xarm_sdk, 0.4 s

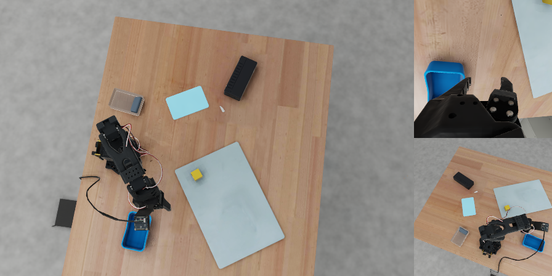R 108 -137 69, 20 -26 -94, 98 15 16, 38. Camera 245 -215 1292, -3 22 -97, 99 13 0
arm.set_servo_cartesian([108.1, -137.0, 68.9, 170.2, 16.6, 96.0])
arm.set_gripper_position(284)

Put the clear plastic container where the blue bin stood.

arm.set_servo_cartesian([144.9, -86.0, 73.6, 169.0, 13.4, 105.9])
arm.set_gripper_position(432)
